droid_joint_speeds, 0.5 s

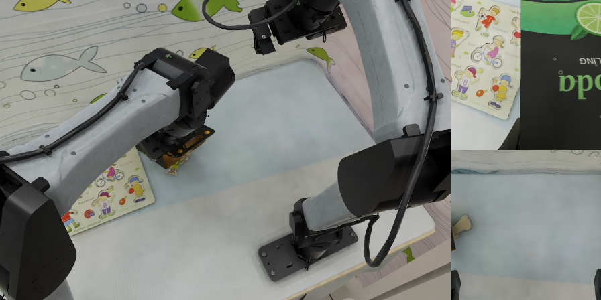R joints -13 77 98 -84 -6 -11, 273 -278 312, 47 -1 -88, -1 -100 1, 98. L joints -57 106 94 -77 -32 -76, 264 -17 173, 46 26 -85, 35 -93 -10, 2. Camera -120 11 709, 48 -22 -85, -41 -91 0

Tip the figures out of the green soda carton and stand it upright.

[0.00, 0.00, 0.00, 0.00, 0.00, 0.00, 0.00, -0.11, 0.06, -0.20, 0.29, -0.36, -0.04, 1.00]
